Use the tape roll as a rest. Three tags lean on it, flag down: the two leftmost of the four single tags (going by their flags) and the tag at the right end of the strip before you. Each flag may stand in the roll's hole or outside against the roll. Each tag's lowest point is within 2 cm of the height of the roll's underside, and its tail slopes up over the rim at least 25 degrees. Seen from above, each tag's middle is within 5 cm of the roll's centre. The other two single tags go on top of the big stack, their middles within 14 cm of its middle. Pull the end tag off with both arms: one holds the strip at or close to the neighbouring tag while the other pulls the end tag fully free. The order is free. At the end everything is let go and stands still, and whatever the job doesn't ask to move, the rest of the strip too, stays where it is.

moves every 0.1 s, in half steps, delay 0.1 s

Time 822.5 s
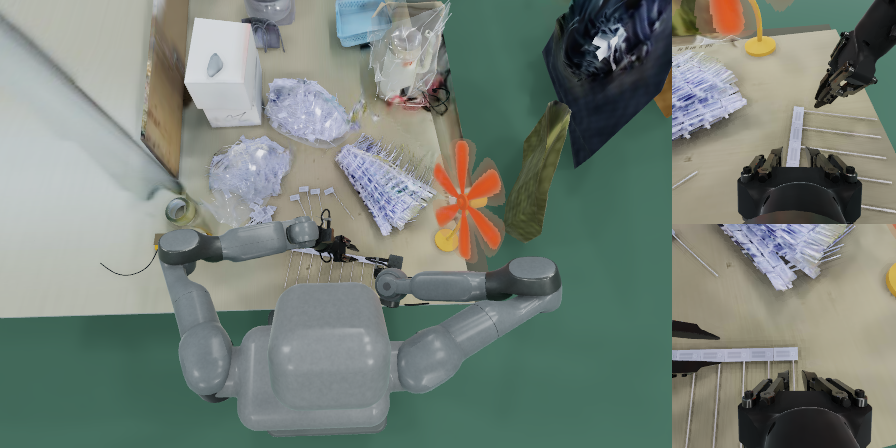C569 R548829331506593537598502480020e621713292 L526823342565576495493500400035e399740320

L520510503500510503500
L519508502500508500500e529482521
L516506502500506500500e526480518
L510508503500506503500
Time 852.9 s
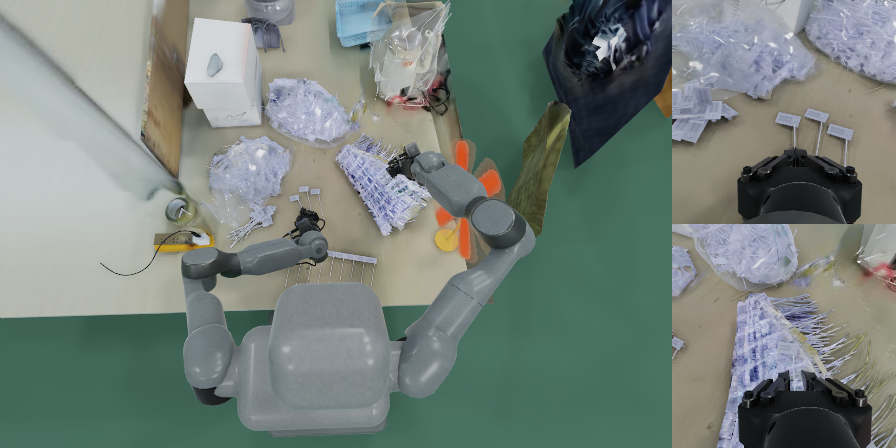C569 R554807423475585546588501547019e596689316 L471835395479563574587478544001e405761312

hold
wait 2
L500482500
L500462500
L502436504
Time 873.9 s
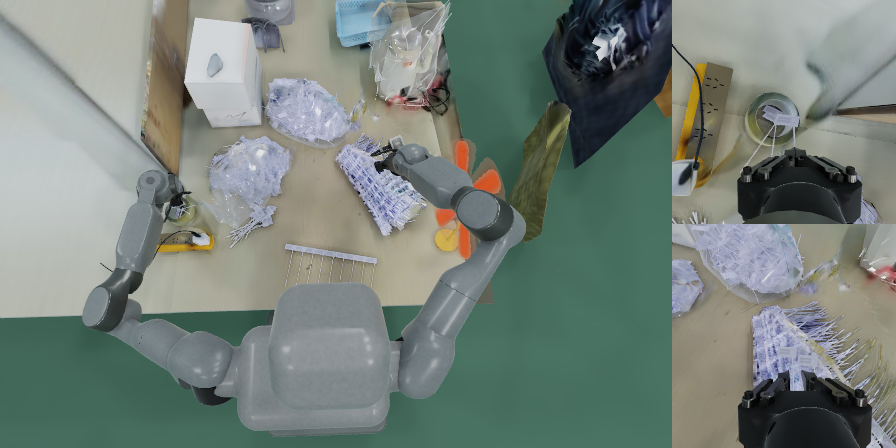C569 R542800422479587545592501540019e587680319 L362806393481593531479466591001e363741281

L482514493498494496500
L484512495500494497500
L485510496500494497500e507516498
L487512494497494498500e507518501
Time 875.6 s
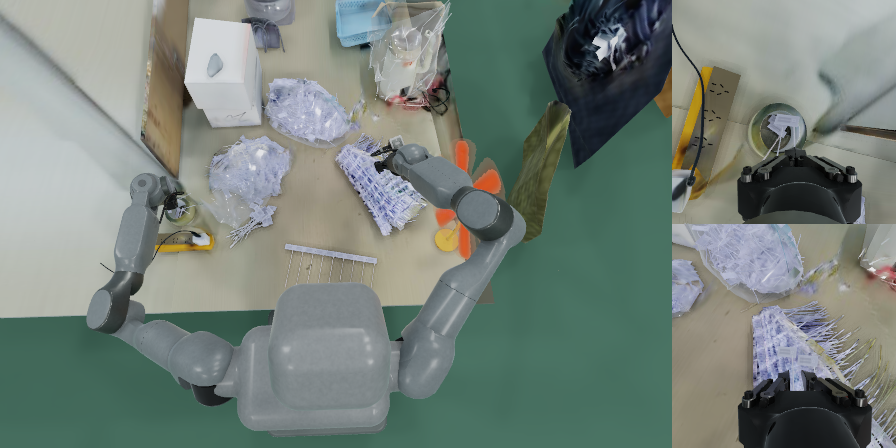C569 R542800422479587545592501540019e587680319 L356813391483594529471467590001e364745280

L502550497
L501546496
L501542498e517532501
L503526500498502499516e514526501
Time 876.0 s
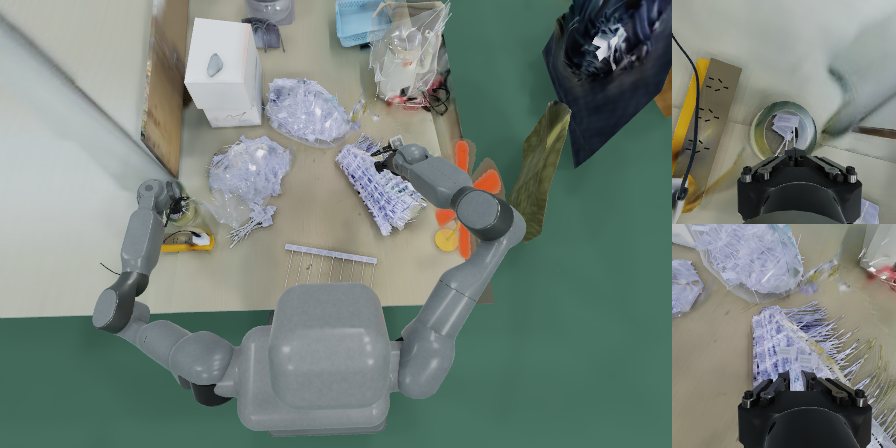C569 R542800422479587545592501540019e587680319 L356822391482594528472468590001e366748280

L504510498498500499516
L498498499500500500512
hold
hold
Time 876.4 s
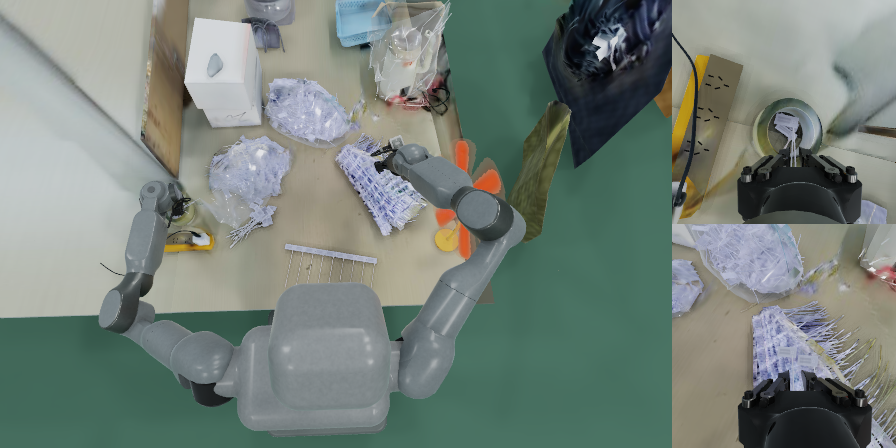C569 R542800422479587545592501540019e587680319 L357824391483595528471468590015e367751281

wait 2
L506474502
L512448502
L518418507
L521404506
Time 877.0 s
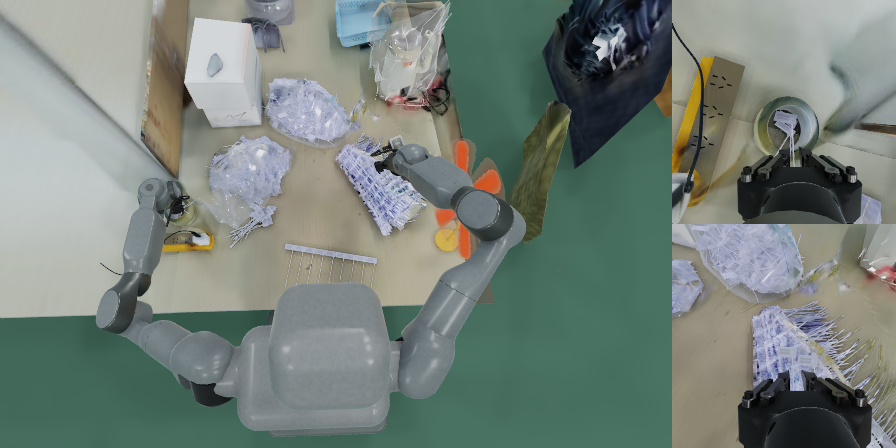C569 R542800422479587545592501540019e587680319 L359815390483595527471469591015e366748281

L524398509
L525398507
L515438507
L503478505
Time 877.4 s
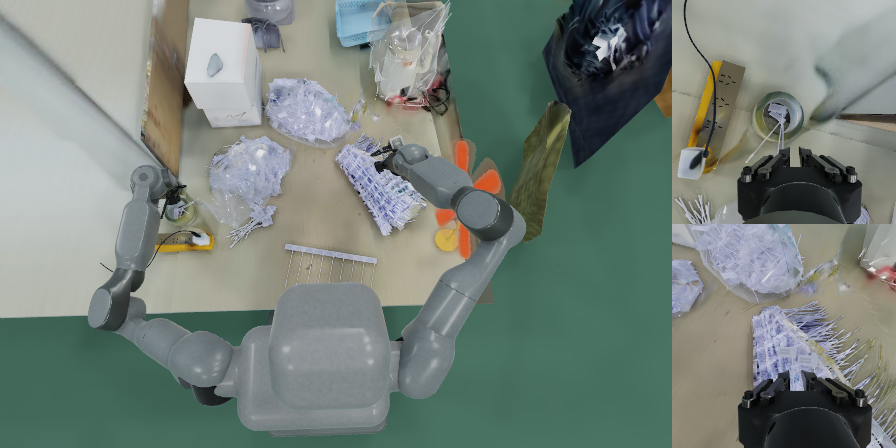C569 R542800422479587545592501540019e587680319 L363797392484594528472468590015e364744282

hold
hold
hold
hold
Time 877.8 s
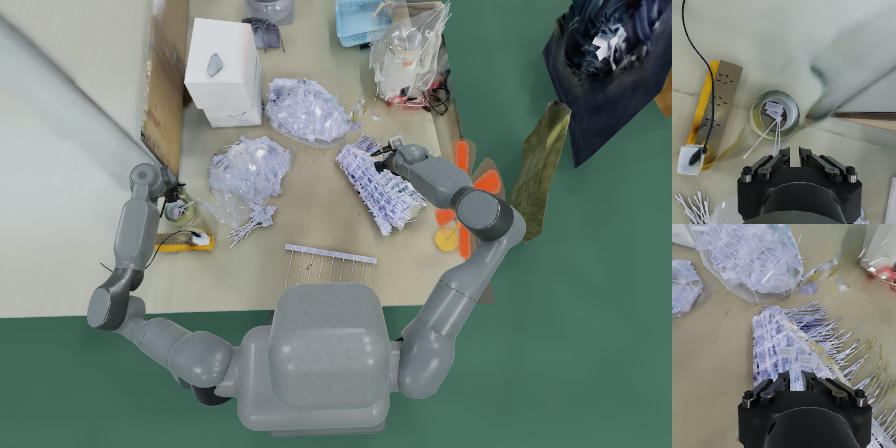C569 R542800422479587545592501540019e587680319 L363797392484595528472468590015e364743282

hold
hold
hold
hold
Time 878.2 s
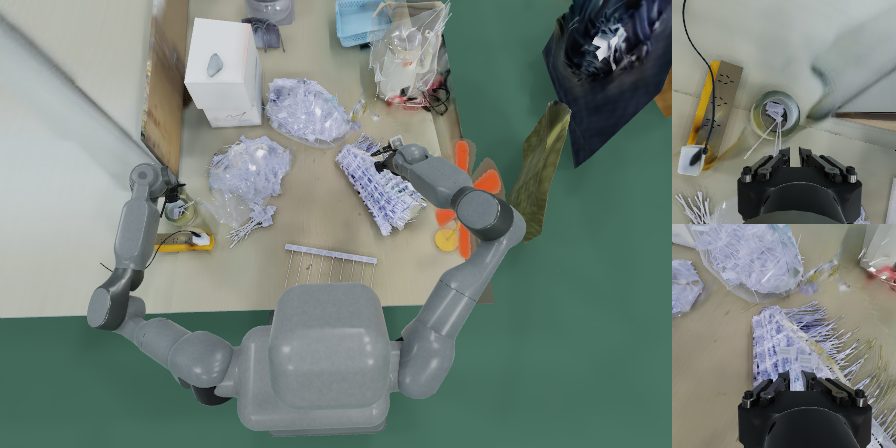C569 R542800422479587545592501540019e587680319 L363797391483595528472468591015e364743282

hold
hold
hold
hold
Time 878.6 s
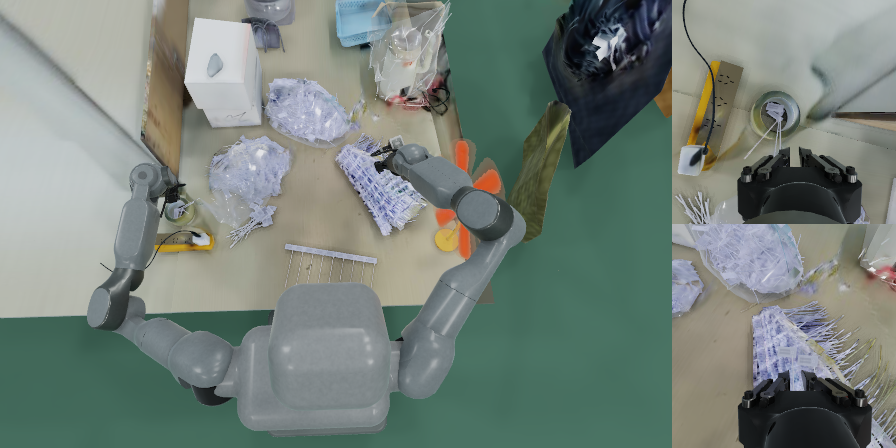C569 R542800422479587545592501540019e587680319 L363797391483595528472468591015e364743282

done
